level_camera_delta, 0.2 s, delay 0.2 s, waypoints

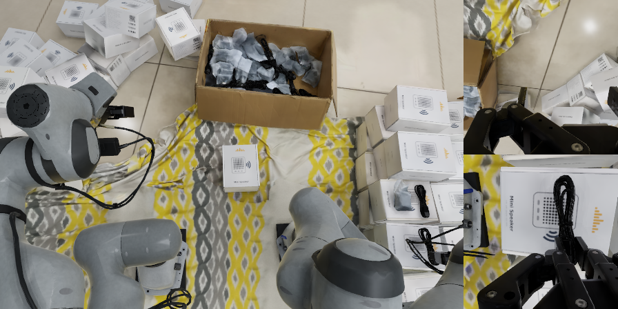R 565 851 0, -20 97 11, 98 20 -2, 18. L -336 703 368, -4 90 43, -100 -2 -5, 87. Camera 1080, -1 94 33, 100 1 0

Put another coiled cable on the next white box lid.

R502522500500500500482
